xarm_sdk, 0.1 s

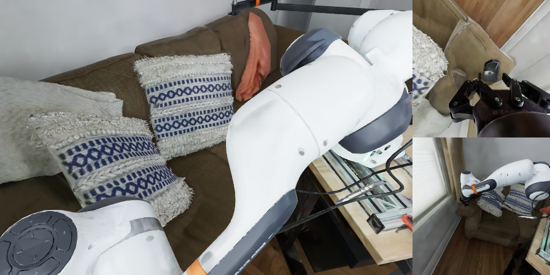R 788 317 298, 27 -7 -96, 25 97 0, 64. Camera 557 460 844, -13 -74 -66, -98 17 0
arm.set_servo_cartesian([787.7, 316.5, 298.4, 179.9, 15.9, 165.3])
arm.set_gripper_position(614)

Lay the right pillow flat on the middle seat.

arm.set_servo_cartesian([784.8, 309.5, 323.9, 180.5, 15.5, 165.6])
arm.set_gripper_position(618)
